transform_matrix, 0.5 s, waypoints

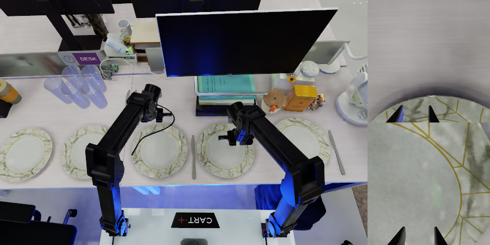R 318 -179 67, -2 0 -100, 4 -100 0, 24. L 440 181 72, 24 0 -97, -2 -100 -1, 24. Camera 7 11 927, 43 4 -90, 0 -100 -4
right matrix: 0.999 0.041 -0.017 0.318 0.041 -0.999 -0.005 -0.179 -0.017 0.004 -1.000 0.067; gripper: 0.024
left matrix: 0.971 -0.021 0.237 0.440 -0.022 -1.000 0.004 0.181 0.237 -0.009 -0.972 0.072; gripper: 0.024

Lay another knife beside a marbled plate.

right matrix: 1.000 0.018 -0.017 0.256 0.018 -1.000 0.003 0.004 -0.017 -0.004 -1.000 0.054; gripper: 0.025
left matrix: 0.968 -0.054 0.246 0.503 -0.052 -0.999 -0.013 0.269 0.246 0.000 -0.969 0.056; gripper: 0.025
